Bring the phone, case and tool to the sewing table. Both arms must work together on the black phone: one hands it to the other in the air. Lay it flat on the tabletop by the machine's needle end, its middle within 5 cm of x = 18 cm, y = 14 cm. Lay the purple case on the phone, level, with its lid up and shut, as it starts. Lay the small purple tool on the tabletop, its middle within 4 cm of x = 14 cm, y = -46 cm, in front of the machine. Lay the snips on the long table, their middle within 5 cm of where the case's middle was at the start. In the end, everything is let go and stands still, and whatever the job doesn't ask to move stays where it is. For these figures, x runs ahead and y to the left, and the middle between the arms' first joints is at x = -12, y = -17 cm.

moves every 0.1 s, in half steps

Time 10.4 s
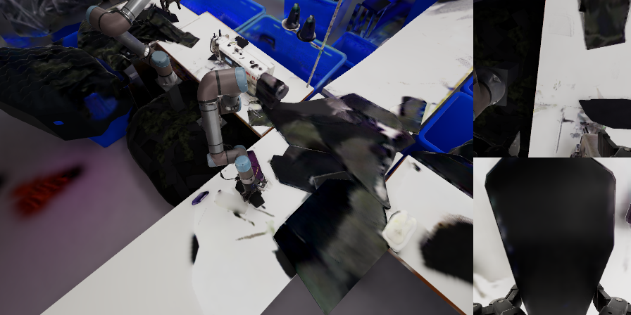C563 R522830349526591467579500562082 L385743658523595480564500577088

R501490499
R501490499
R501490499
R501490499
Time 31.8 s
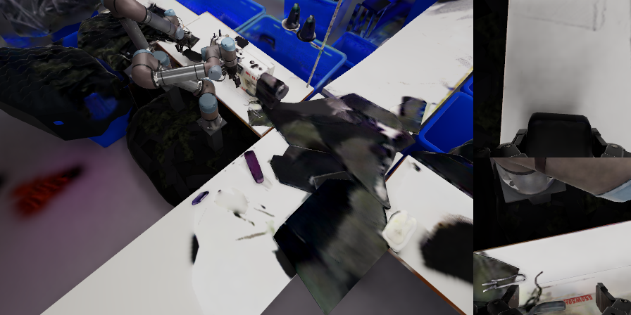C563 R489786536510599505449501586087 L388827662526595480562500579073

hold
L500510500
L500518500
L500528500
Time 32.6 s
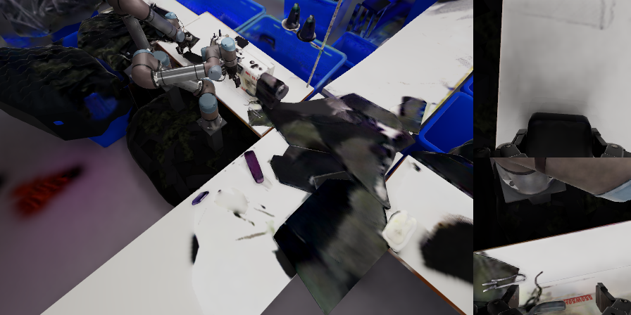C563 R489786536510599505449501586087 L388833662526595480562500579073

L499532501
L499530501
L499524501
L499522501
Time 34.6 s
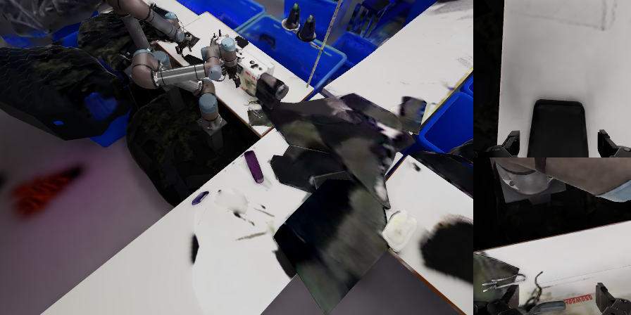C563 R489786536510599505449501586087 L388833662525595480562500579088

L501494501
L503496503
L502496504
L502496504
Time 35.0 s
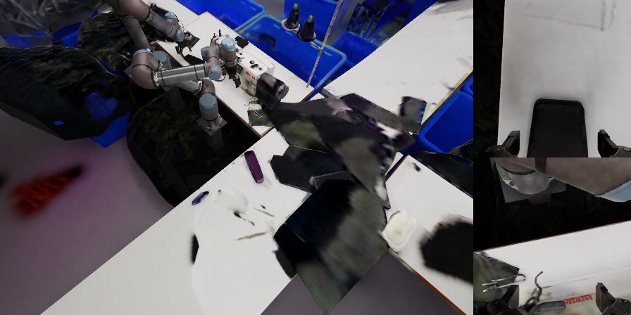C563 R489786536510599505449501586087 L388832662525595480562500579088

L501498501
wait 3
L499498504
L498488520497500500500
L496472543496500499500
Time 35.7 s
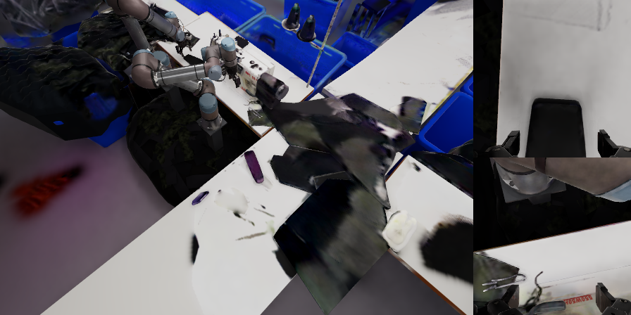C563 R489786536510599505449501586087 L388831663526595480562500579088

L491450571491500497500
L483428597489502495500
L470404620486502492500
L453384634484502491500
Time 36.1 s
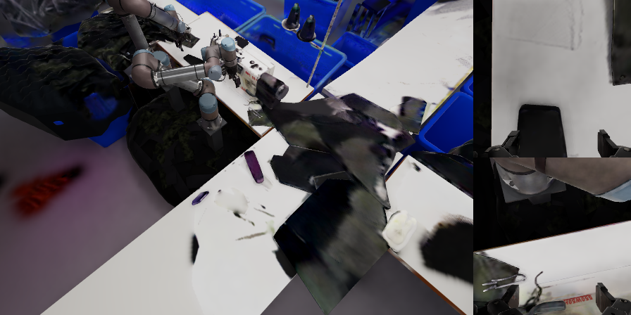C563 R489786536510599505449501586087 L386823673527593476562502578088

L433364643483502486500
L414348644483500484500
L395336637482500481500
L382330625485498478500
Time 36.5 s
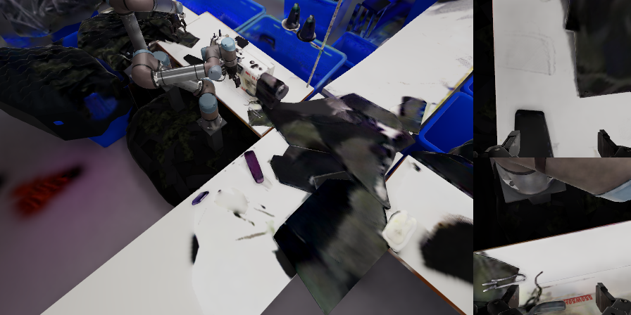C563 R489786536510599505449501586087 L377806691532589469563504578088

L376330608488498478500
L375338589491496478500
L383354568492496479500
L400378551492496482500
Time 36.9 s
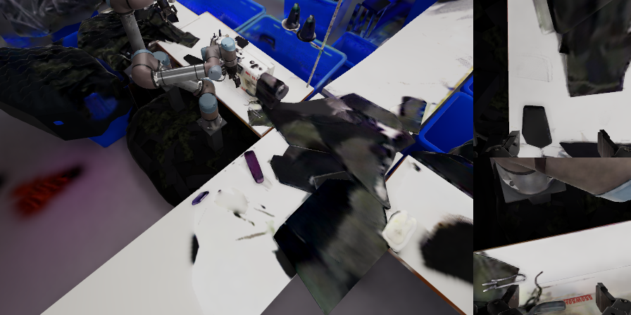C563 R489786536510599505449501586087 L363786703541585466562502578088

L425410533494496486500
L448442520497498492500
L471468511497498494500
L483484506
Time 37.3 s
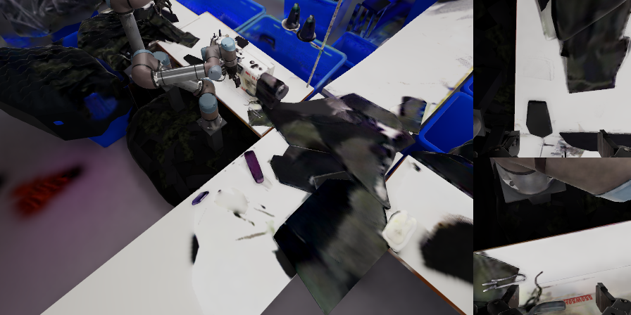C563 R489786536510599505449501586087 L356778706545582465562500579088

L492494503
L496498502
hold
hold
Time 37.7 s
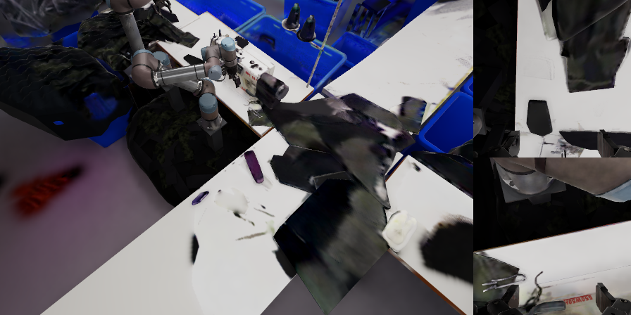C563 R489786536510599505449501586087 L355777706545582464561501579088

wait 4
R506500497500502500500
R522498491500510503500
R549496477500522506500
R581492458499536510500
R614490434499552513500
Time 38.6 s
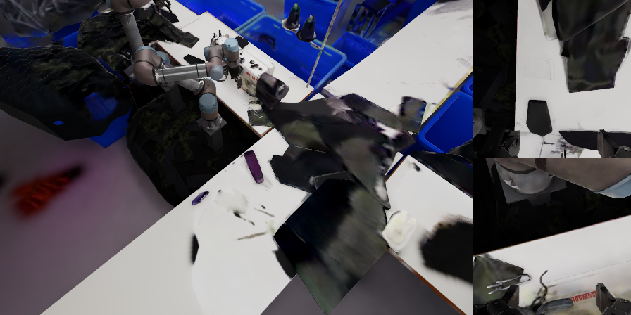C563 R494786533508600504456500590087 L355777706545582464561500579088

R643492404500568517500
R667498369501580520500
R680508329502592524500
R643510357502574518500
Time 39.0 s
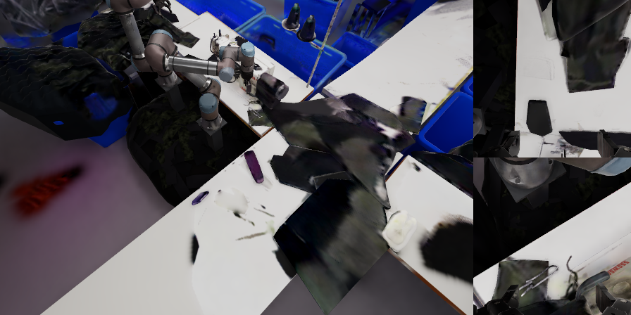C563 R512786520501600503486497599087 L355777706545582464561501579088

R642520323503580520500
R635532287505588521500
R604528323505570518500
R600544281506580520500
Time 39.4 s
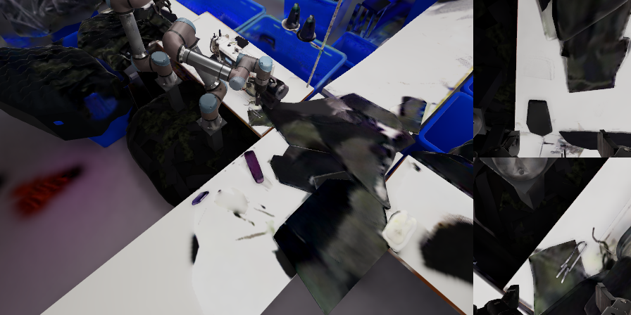C563 R528789498493600506519496598087 L355777706545582464561501579088

R585560244508588521500
R562550289506570517500
R545566254509580520500
R519582229512584519500
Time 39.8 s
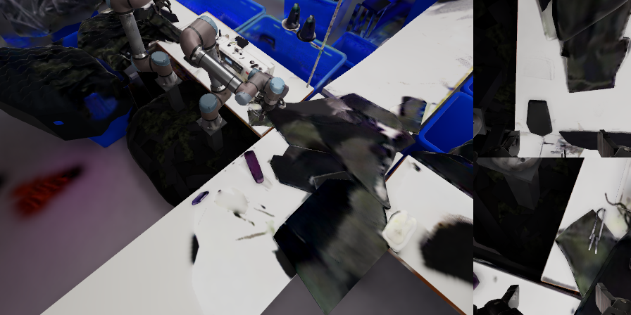C563 R537796471488599512550495586087 L355777706545582464561501579088

R509568280508568515500
R486584258510574515500
R462594252510576515500
R463576303510560512500
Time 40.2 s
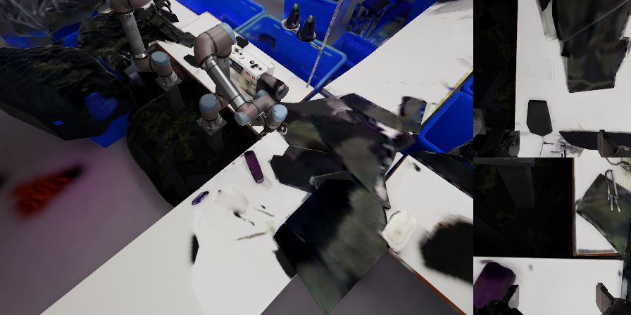C563 R536805442486597520575497566087 L355777706545582464561501579088

R443586298510562512500
R431588308510560512500
R420590317510558512500
R420582340510552510500
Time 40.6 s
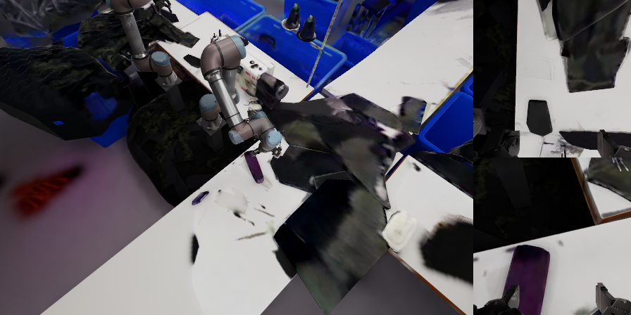C563 R529816419487595528589498546087 L355777706545582464561501579088

R434566377507540507500
R455544419504526504500
R473526453503514503500
R486514474501508501500
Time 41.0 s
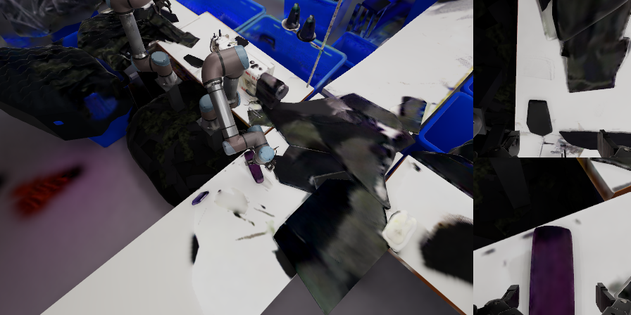C563 R523822408489594532594500534087 L355777706545582464561501579088

R494506486
R497502492
R498500496
hold
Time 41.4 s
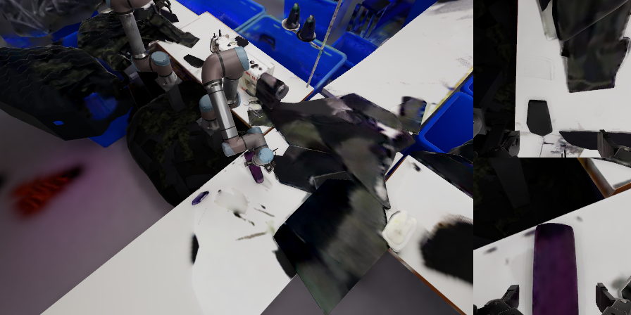C563 R522822406489594532595500532087 L355777706545582464561501579088

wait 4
R500510500
R500518500
R500528500
R500538503
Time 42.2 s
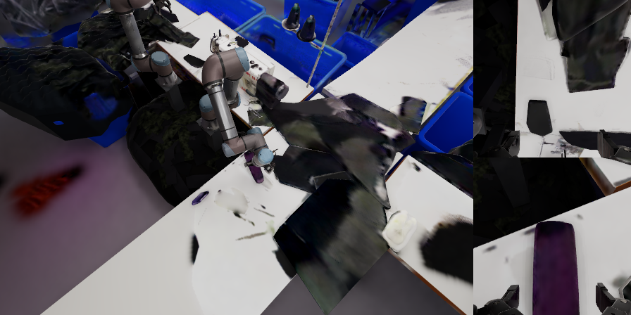C563 R522824405489594532595500532087 L355777706545582464561501579088

R500542503
R500546503500498500500
R500546503
R500546503
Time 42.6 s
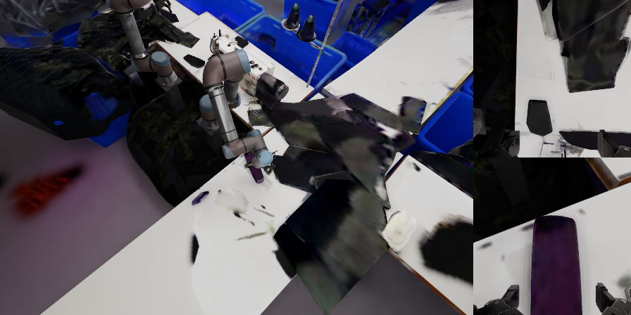C563 R522829405489594532595500532087 L355777706545582464561501579088

R500546503
R500548503
R500544503
R499542504
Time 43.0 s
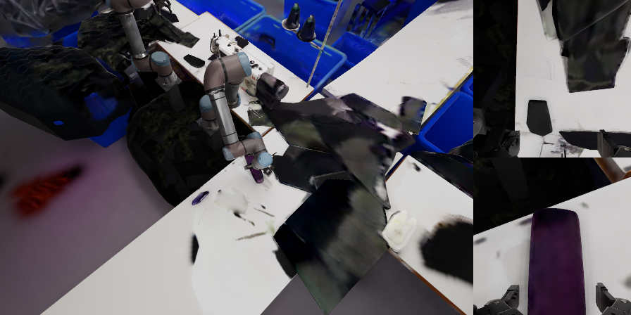C563 R522834405489594532595500533087 L355777706545582464561501579088

R499536504
R499530504
R500522503500498500460
R499514501500498500460
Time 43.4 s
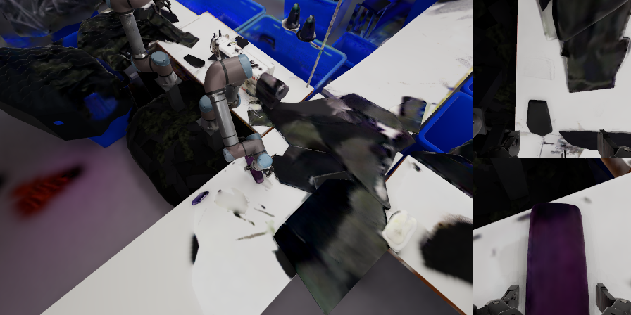C563 R522838406489594532594500533087 L355777706545582464561501579088

R500510503500500500460
R500506503
R500504503500500500460
R500502503500500500460
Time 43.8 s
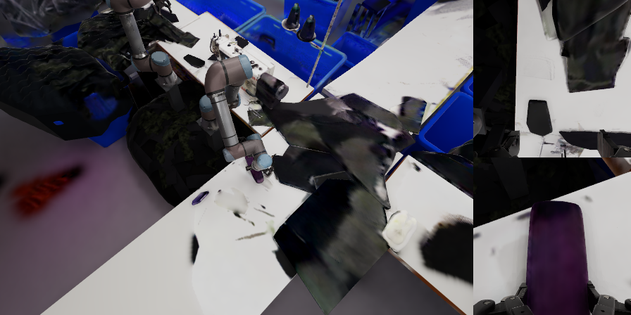C563 R522838405489594532594500533066 L355777706545582464561501579088

R500494503501500501460
R500486503501500501460
R499476504
R499466501
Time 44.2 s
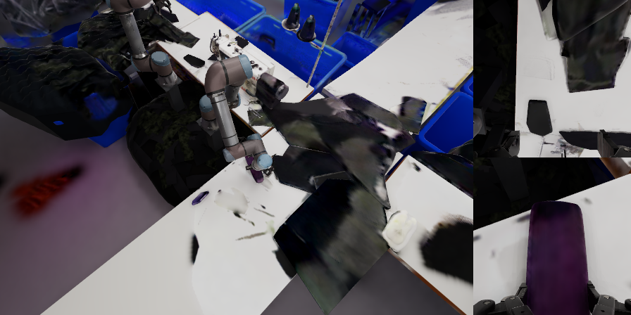C563 R522838406489594533594500533066 L355777706545582464561501579088

R501456499
R501454499
R501452499
R501452499
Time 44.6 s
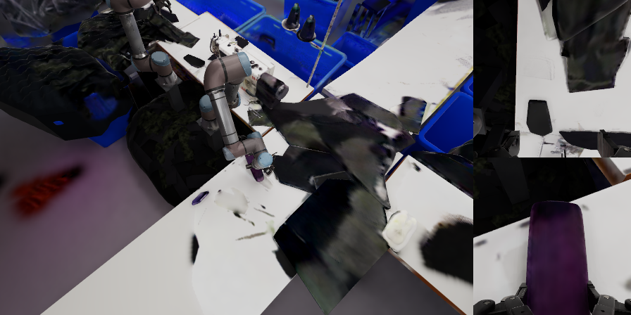C563 R522833406488594533594500533066 L355777706545582464561501579088

R501458499
R501464499
R501474499
R501482499
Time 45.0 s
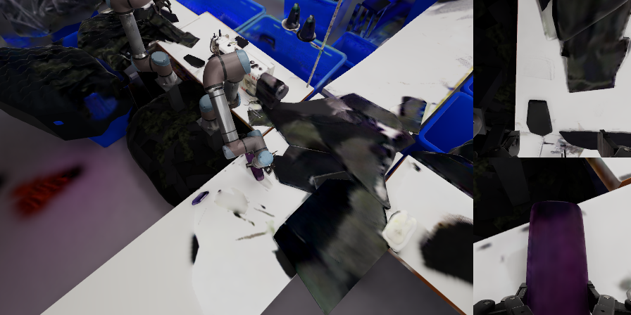C563 R522829406488594533594500533066 L355777706545582464561501579088

R501488499
R501492499
R501494499
hold
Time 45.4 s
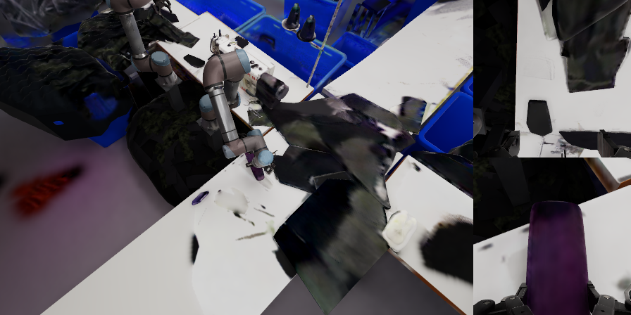C563 R522828406488594533594500533066 L355777706545582464561501579088

hold
hold
R503496508499496499490
R515480528499486499490
R533454561499470499490
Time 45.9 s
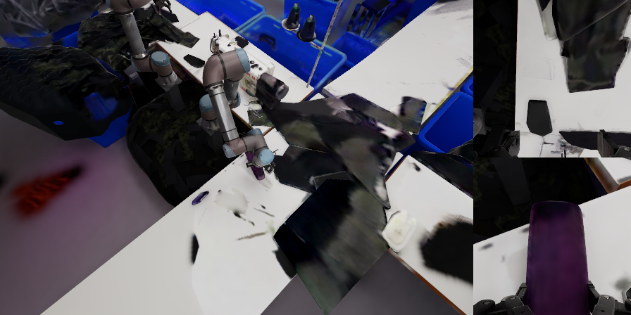C563 R522827406489594532594500534066 L355777706545582464561501579088

R550424607499450499490
R563394655499428499490
R567366703497410497490
R549390670497424497490
